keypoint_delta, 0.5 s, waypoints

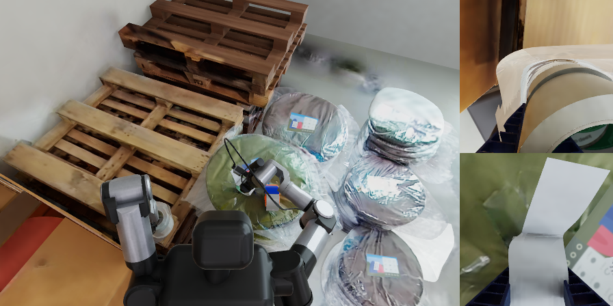R 52 1188 553, -36 90 25, 57 0 82, 49. L -392 1191 319, -19 98 8, 33 -1 94, 20. Camera 1247, -1 84 54, 100 2 0

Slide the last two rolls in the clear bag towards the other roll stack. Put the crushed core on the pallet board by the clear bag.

R462432472495493511465494485 L468495523489500474507500510
